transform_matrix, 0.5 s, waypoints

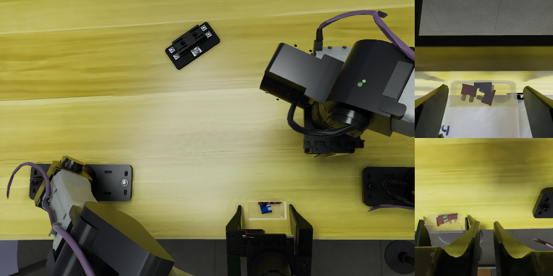R 59 -121 91, -1 -1 -100, -1 -100 1, 15. L -52 -40 15, 46 3 -89, -3 100 2, 86. Camera -2 -1 697, 13 10 -99, 1 -100 -10
right matrix: 1.000 -0.005 -0.007 0.059 -0.005 -1.000 -0.012 -0.121 -0.007 0.012 -1.000 0.091; gripper: 0.015
left matrix: -0.888 -0.026 0.459 -0.052 -0.016 1.000 0.026 -0.040 -0.460 0.016 -0.888 0.015; gripper: 0.086

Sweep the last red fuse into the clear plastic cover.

left matrix: -0.888 -0.026 0.459 -0.077 -0.022 1.000 0.014 -0.042 -0.459 0.002 -0.888 0.093; gripper: 0.087
